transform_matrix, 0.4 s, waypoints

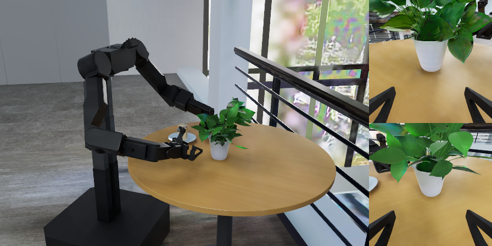R 490 -175 102, 48 86 -20, 88 -48 1, 99. L 503 132 65, 44 -90 -7, -90 -44 0, 99. Camera 999 -1660 797, -33 88 -34, 94 35 0
right matrix: 0.089 0.875 0.476 0.490 0.175 -0.484 0.857 -0.175 0.981 0.006 -0.196 0.102; gripper: 0.099
left matrix: 0.028 -0.899 0.437 0.503 -0.068 -0.438 -0.896 0.132 0.997 -0.005 -0.073 0.065; gripper: 0.099

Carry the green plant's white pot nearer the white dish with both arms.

done
